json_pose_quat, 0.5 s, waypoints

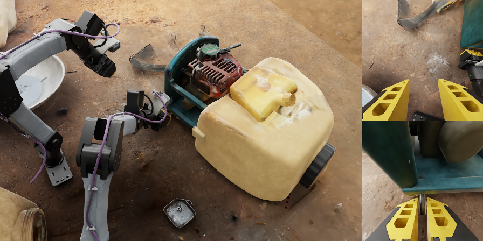R 427 166 32, 82 12 -57, 18 -98 5, 10. L 288 344 198, 38 14 -91, 34 -94 0, 47. Camera 97 -489 986, 31 51 -80, 86 -52 0
{"right": {"position": [0.427, 0.166, 0.032], "rotation": [0.018, -0.880, -0.092, -0.465], "gripper": 0.010}, "left": {"position": [0.288, 0.344, 0.198], "rotation": [0.038, -0.963, -0.170, -0.204], "gripper": 0.047}}

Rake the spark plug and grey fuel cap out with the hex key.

{"right": {"position": [0.383, 0.154, 0.019], "rotation": [0.031, -0.900, -0.096, -0.424], "gripper": 0.000}}
